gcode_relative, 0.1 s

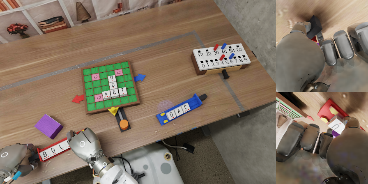R 402 176 33, 50 7 -86, -86 -9 -51, 40, tips -66 -138 232, -61 -188 232, -30 -138 133, -6 -138 135, 8 -150 123. L 392 350 22, 0 0 -100, 99 14 0, 15, tips -60 153 217, -62 179 220, -35 150 122, -17 156 123, 5 158 114. Camera 173 11 783, 41 -15 -90, -35 -94 0

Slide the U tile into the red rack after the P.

T1 G91 G1 X-0.9 Y0.5 Z11.0 A-0.1 B0.2 C-0.1 S42.5
T2 G91 G1 X0.0 Y0.0 Z0.0 A0.0 B0.0 C0.0 S34.9
T2 M100 (thumb) -2.2 -3.2 1.4
T2 M100 (index) -1.0 2.2 0.7
